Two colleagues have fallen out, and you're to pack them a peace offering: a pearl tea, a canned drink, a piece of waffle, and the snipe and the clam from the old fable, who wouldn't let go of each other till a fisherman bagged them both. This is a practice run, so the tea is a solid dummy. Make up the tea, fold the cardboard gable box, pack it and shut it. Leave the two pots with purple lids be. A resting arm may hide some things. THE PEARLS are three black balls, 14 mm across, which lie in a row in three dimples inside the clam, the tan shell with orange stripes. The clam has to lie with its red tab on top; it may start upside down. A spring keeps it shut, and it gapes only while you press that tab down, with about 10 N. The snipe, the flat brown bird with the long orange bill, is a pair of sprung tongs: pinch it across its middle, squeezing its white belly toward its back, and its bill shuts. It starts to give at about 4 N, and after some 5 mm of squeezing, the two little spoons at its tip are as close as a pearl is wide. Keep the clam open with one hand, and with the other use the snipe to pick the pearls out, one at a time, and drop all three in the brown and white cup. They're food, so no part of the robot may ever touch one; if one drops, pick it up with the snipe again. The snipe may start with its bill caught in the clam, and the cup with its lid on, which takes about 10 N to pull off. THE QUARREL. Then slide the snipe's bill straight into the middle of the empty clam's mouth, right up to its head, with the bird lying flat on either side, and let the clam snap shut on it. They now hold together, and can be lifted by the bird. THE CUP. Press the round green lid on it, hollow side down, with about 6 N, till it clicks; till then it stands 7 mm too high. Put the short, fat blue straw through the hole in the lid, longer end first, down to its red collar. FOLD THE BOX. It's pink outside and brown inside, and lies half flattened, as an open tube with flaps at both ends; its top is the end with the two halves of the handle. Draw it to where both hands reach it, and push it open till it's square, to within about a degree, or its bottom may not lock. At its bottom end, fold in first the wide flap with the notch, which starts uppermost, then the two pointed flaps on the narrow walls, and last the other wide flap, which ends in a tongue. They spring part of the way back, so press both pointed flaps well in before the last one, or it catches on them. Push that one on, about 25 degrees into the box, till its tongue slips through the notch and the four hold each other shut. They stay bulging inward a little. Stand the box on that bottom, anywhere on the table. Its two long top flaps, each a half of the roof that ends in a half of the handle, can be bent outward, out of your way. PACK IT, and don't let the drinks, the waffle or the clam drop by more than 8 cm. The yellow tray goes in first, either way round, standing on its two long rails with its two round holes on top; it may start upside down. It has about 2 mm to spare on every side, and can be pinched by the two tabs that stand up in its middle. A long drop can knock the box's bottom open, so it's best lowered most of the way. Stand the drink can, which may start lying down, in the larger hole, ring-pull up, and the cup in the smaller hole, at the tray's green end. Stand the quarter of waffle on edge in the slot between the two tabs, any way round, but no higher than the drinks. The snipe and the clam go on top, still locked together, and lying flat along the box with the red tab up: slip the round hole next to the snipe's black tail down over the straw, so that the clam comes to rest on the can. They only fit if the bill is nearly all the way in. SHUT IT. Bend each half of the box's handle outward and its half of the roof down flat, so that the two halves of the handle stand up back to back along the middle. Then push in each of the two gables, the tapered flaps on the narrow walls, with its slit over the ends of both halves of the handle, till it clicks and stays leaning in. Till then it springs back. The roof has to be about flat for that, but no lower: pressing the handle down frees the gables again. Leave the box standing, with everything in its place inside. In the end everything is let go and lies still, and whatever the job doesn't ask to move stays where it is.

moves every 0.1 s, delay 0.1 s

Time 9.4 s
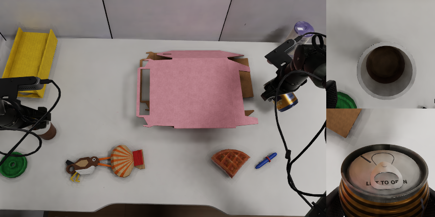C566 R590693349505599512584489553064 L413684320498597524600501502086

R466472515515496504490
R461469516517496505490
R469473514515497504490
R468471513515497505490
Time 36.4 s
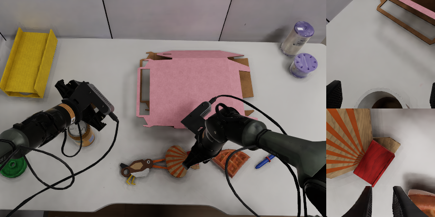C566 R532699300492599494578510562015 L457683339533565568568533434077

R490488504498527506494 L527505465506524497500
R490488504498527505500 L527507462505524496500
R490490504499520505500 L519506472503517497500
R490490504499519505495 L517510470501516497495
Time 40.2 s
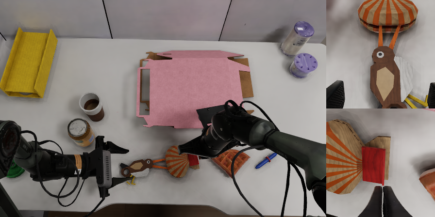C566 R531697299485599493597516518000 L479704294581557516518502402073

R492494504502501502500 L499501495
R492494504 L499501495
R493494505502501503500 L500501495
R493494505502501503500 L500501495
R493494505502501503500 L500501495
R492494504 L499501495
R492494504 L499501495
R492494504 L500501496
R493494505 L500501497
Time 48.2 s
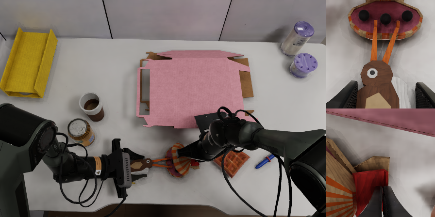C566 R530710300482598495597519518000 L489711295579559516519501402049

R502508501 L498491496498499509500
R502508501 L497491496497499511500
R502508501 L496492496496498512500
R502508501 L496494497497499509500
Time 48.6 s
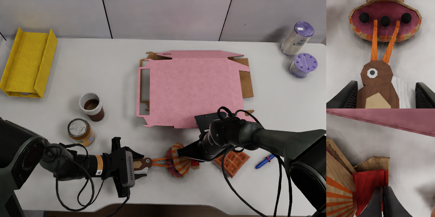C566 R530710300482598495597519518000 L489708295575564515519501402049

R502508501 L497493499497499509500
R502508502 L497492500498499510500
R502508501 L497493500498499508500
R502508501 L497496500499499505500
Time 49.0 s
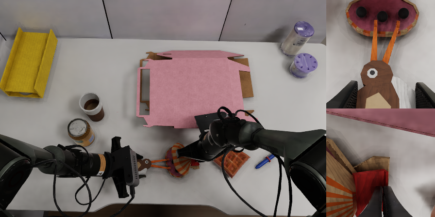C566 R530710300482598495597519518000 L488706293567573513520499402049

R502508501 L498497501
R502508501 L499497502
R502508501 L499497502
R502508501 L499497502
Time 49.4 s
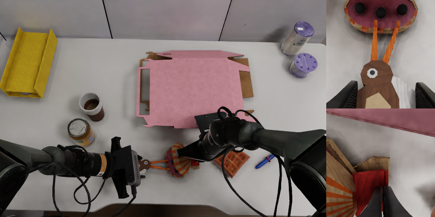C566 R530710300482598495597519517000 L488706293565575512520498402049

R502508501 L499497502
R502508501 L499497502
R502508501 L499497502
R502508501 L499497502
R502508501
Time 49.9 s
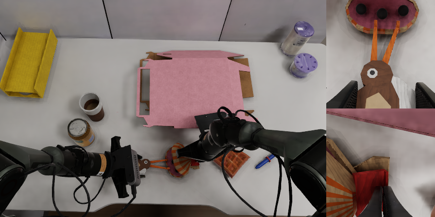C566 R530710300482598495597519517000 L488706293565575513520499402049

R502508501
R502508501
R502508501
R502508501
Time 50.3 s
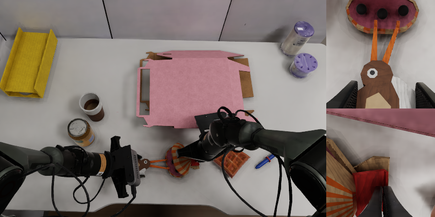C566 R530710300482598495597519517000 L488705293564575513520500402049

R502508501
R502508501 L504503502
R502508501 L508504504
R502508501 L509506504500499499500
R502508501 L508508504
R502508501 L506508502
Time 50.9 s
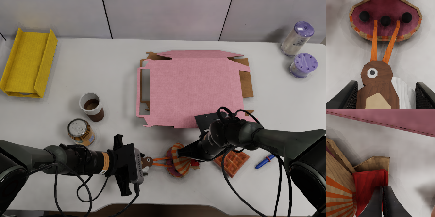C566 R530710300482598495597519517000 L490706295565575514521500402049

R502508501 L508507502
R502508501 L509506501
R502508501 L508506500
R502508501 L505505500
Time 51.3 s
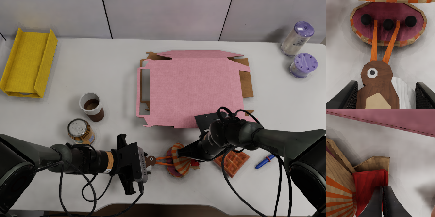C566 R530710300482598495597519517000 L492707296565575514521500402049

R502508501 L502505499
R502508501 L501505499
R502508502 L500505499
R502508501 L500504499
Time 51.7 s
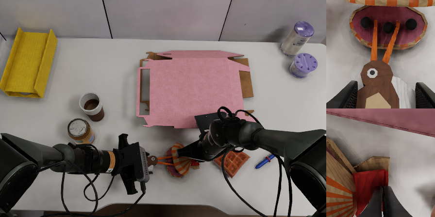C566 R530710300482598495597519517000 L493707296565574514521500402049

R502508501 L500504499
R502508501 L500504499
R502508501 L500504499
R502508501 L500504498
R502508501 L500504498
R502508501 L501503499
R502508501 L501502499
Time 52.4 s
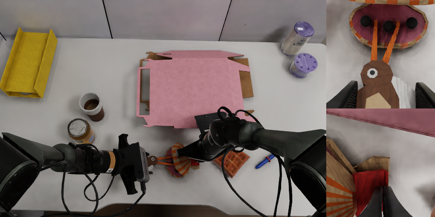C566 R530710300482598495597519517000 L493708296565575514521500402049

R502508501 L501502498
R502508501 L500502498
R502508501 L500502499
R502508501 L500502499
R502508501 L500502499
R502508501 L500502499
R502508501 L500502499
R502508501 L500502499
R502508501
R502508501
R502508501
R502508501 L500501501
R502508501 L499501504
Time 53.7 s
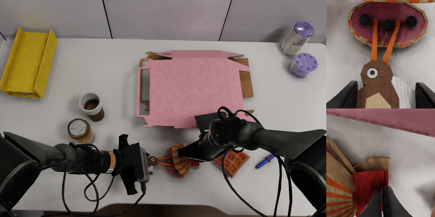C566 R530710300482598495597519517000 L493708296565575514521500402049

R502508501 L499500504
R502508501 L500500502
R502508501
R502508501
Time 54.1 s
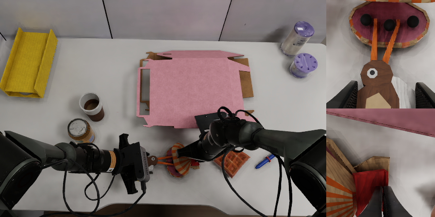C566 R530710300482598495597519517000 L493708296565575514521500402049

R502508501 L500499501500500499491
R502508501 L500499501500500499491
R502508501 L500499501500500500494
R502508501 L500499501500500500495
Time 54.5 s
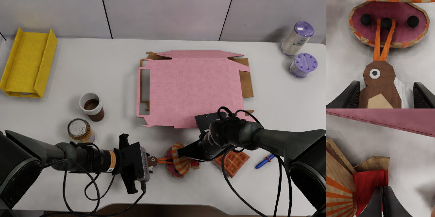C566 R530710300482598495597519517000 L493708296565575513521499402045

R502508501 L500499501500500500495
R502508501 L499499500500500500505
R502508501
R502508501
R502508501 L485494497
R502508501 L472489495
R502508501 L475490493
R502508501 L471481491502496499500
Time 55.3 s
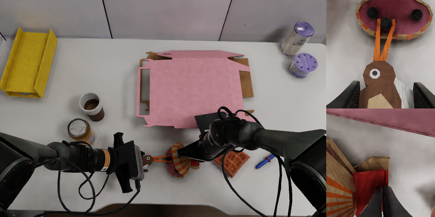C566 R530710300482598495597519517000 L488707297565575514521500402045

R502508501 L466472492505491497500
R502508501 L464470501506485496500
R502508501 L468474509506481496500
R502508501 L471479516505479497500
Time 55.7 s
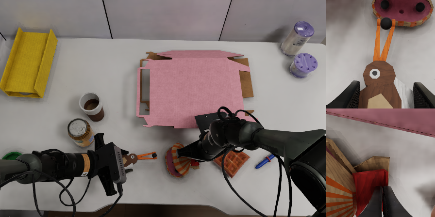C566 R530710300482598495597519517000 L478699296564572525531505405045

R502508501 L471482520504476497500
R502508501 L468485522502475497500
R502508501 L467487522501474497500
R502508501 L466488520501474497500
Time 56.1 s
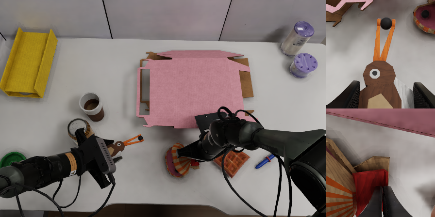C566 R530710300482598495597519517000 L470693303559568544553508415045

R502508501 L465489518501474497500
R502508501 L463490516501474497500
R502508501 L462491515500475496500
R502508501 L462492514500476496500
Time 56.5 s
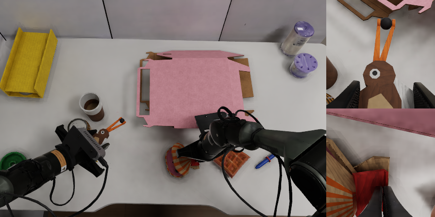C566 R530710300482598495597519517000 L461689309549565558571508430045

R502508501 L466493512499478496500
R502508501 L473496509499482497500
R502508501 L479499509498486498500
R502508501 L483502509498489498500
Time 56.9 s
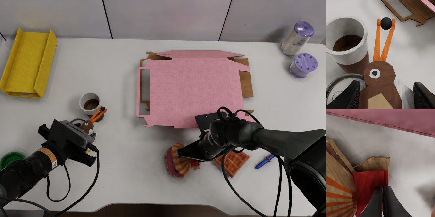C566 R530710300482598495597519517000 L450687314536563568587505450045

R502508501 L485502510498491499500
R502508501 L487502510498492499500
R502508501 L489502510498493499500
R502508501 L490502509498494500500
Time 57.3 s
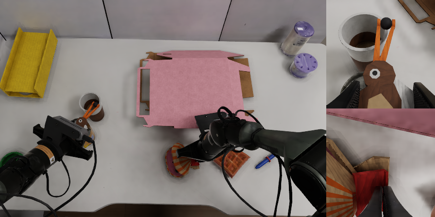C566 R530710300482598495597519517000 L447687317531564570590502457045

R502508501 L491502508498495500500
R502508501 L491502508498495500500
R502508501 L492502507498495500500
R502508501 L493502504498496500500
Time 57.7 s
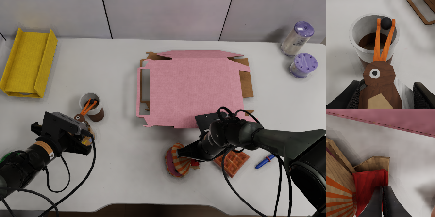C566 R530710300482598495597519517000 L445687319528565571592502462045

R502508501 L495502502499497500500
R502508501 L496501501
R502508501 L497501501
R502508501 L497501501
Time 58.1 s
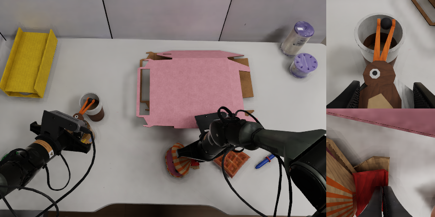C566 R530710300482598495597519517000 L444688320527565571593501464045

R502508501 L498501501
R502508501 L498501501
R502508501 L498500501
R502508501 L498500501
R502508501
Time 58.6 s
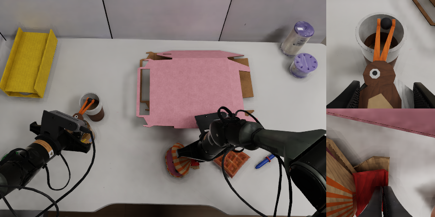C566 R530710300482598495597519517000 L444688320527565571593501464045

R502508501
R502508501
R502508501
R502508501
R502508501
R502508501
R502508501
R502508501
R502508501
R502508501
R502508501 L499505501500498500500
R502508501 L497511503500497500500
R502508501 L498509502
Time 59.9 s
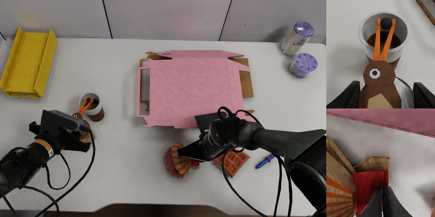C566 R530710300482598495597519517000 L443689321525566571594501466045

R502508501 L501504500
R502508501 L503503497
R502508501 L503503496
R502508501 L504503496500501499514
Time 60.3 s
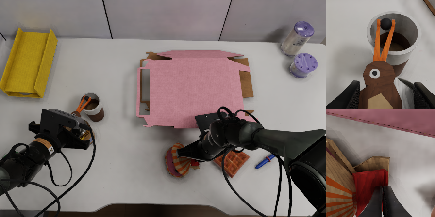C566 R530710300482598495597519517000 L441690322523565572595502468045

R502508501 L504503495
R502508501 L503503495499501499496
R502508501 L504503495499501499489
R502508501 L504503495499501499494
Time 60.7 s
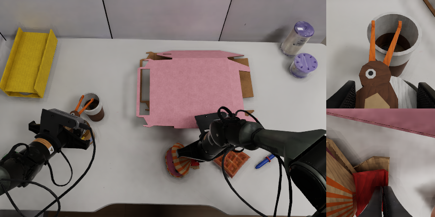C566 R530710300482598495597519517000 L441690323523565573595502469053

R502508501 L503503495
R502508501 L503503495
R502508501 L503503495
R502508501 L503503495
R502508501 L503503495
R502508501 L503503495
R502508501 L503503495
R502508501 L510492492499504500500
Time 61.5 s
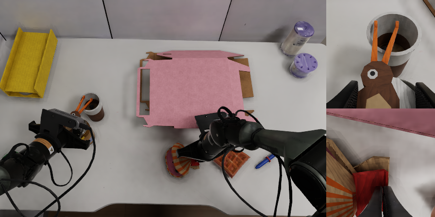C566 R530710300481598495597519517000 L442690322523565572595502468048

R502508501 L515481489499508501500
R502508501 L525486482499514503500
R502508501 L531494480500518504500
R502508501 L525498485502515503500
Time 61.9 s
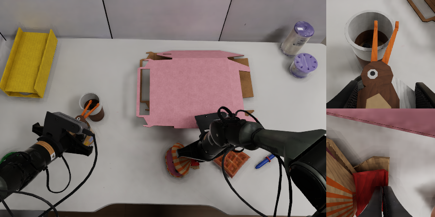C566 R530710300481598495597519517000 L447687318530567568591501459048

R502508501 L525502481501516503500
R502508501 L529503477502519503500
R502508501 L525501481502516502500
R502508501 L527502480502518502500
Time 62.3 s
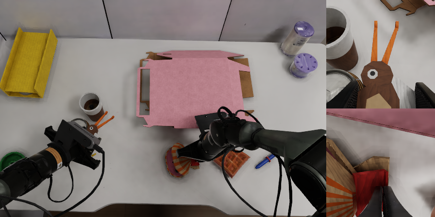C566 R530710300481598495597519517000 L455689311539569561582504443048

R502508501 L529504478502520502500
R502508501 L524503482502516502500
R502508501 L525507480500518502500
R502508501 L528511478498520503500
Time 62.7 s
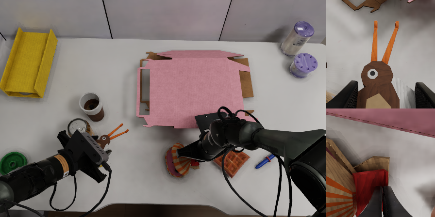C566 R530710300481598495597519517000 L463691304549569553570505429048

R502508501 L522509483499516502500
R502508501 L524510482499518502500
R502508501 L527512481498520502500
R502508501 L531516476497524503500
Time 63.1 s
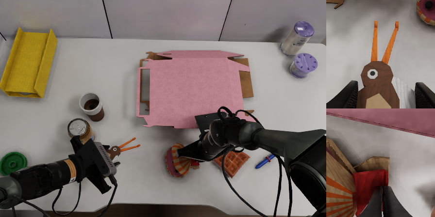C566 R530710300481598495597519517000 L469695299554572543558504419048

R502508501 L532516475497525502500
R502508501 L523509484499517501500
R502508501 L523507489500514500500
R502508501 L524507492500512500500
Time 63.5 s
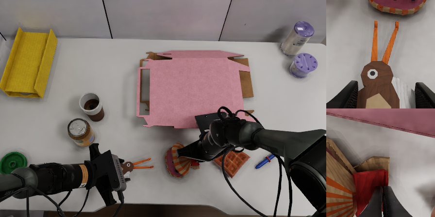C566 R530710300481598495597519517000 L477701289560577523535500406048

R502508501 L525508493500511500500
R502508501 L521505496500508499500
R502508501 L518502501501504499500
R502508501 L517500505502502499500
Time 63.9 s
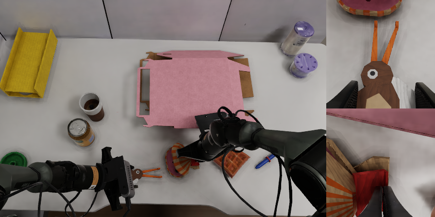C566 R530710300481598495597519517000 L483704286561578515525498403048

R502508501 L516499506
R502508501 L514500507
R502508501 L512501507
R502508501 L511501507
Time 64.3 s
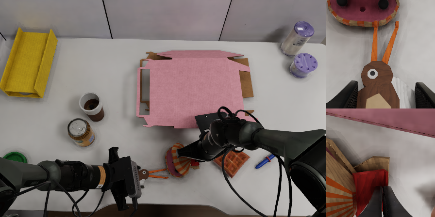C566 R530710300481598495597519517000 L487705285562577514524498403048

R502508501 L511500507
R502508501 L509500506
R502508501 L506500505
R502508501 L504499505
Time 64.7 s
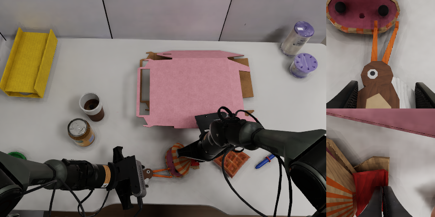C566 R530710300481598495597519517000 L490706286562577514524498403048

R502508501 L503499505
R502508501 L503499505
R502508501 L502499504
R502508501 L502499504
R502508501 L502499504
R502508501 L502498504
R502508501 L502499504
R502508501 L502499504
R502508501 L502498504
R502508501 L502498504
R502508501 L502499504
R502508501 L502499504
R502508501 L502498504
R502508501 L506501506502501499500
R502508501 L509502507502502498500
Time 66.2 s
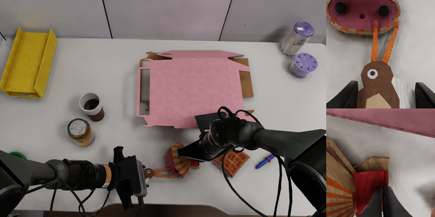C566 R530710300481598495597519517000 L490706286562577514524498403048

R502508501 L512503508503502497500
R502508501 L513501508503502496500
R502508501 L511500507503501497500
R502508501 L512499506503501497500
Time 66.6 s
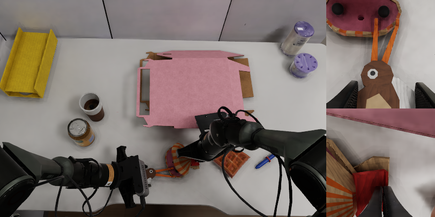C566 R530710300481598495597519517000 L492708287563577513522498402048

R502508501 L514498507503501497500
R502508501 L514497508502500497500
R502508501 L511496508502500497500
R502508501 L508495508502499498500
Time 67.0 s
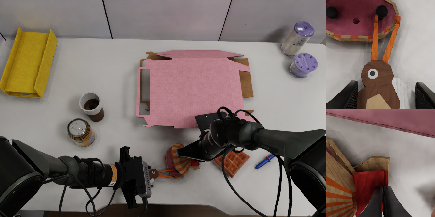C566 R530710300481598495597519517000 L494709287564576512520499402048

R502508501 L507495508502499498500
R502508501 L506495508502499498500
R502508501 L506495508502498498500
R502508501 L506495508502498498500
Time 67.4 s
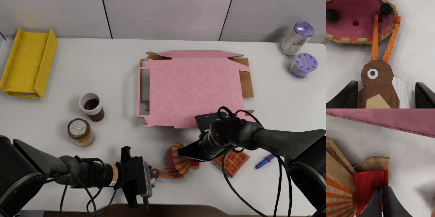C566 R530710300481598495597519517000 L494709287564576512519499402048

R502508501 L506495507502499498500
R502508501 L505495508
R502508501 L505495508
R502508501 L505495508502499498500
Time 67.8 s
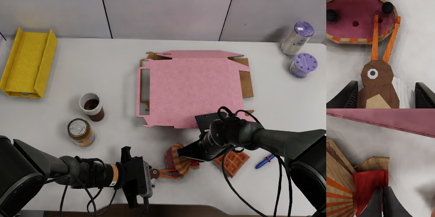C566 R530710300481598495597519517000 L494709287564576512520499402048

R502508501 L505495507
R502508501 L505495507
R502508501 L505495507
R502508501 L505495508
R502508501 L505495508
R502508501 L505495507502499498492
R502508501 L505495507502499498492
R502508501 L505496507501498498493
R502508501 L504496509501497498500
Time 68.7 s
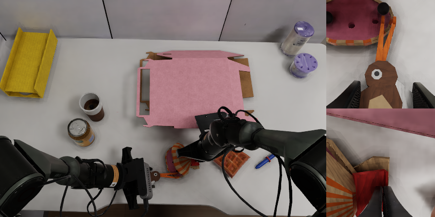C566 R530710300481598495597519517000 L495709286564576511517500402044

R502508501 L490490507501497498500
R502508501 L476485504501497498500
R502508501 L478486504500496498507
R502508501 L474486503501494499500
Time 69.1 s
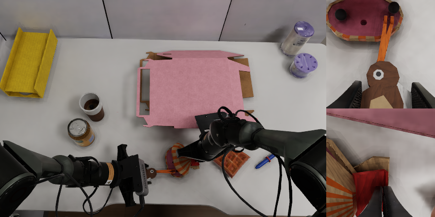C566 R530710300481598495597519517000 L492708288565575514520500402042

R502508501 L471484508502491498500
R502508501 L472485510503490498500
R502508501 L473484515503486498500
R502508501 L474481520504483498500
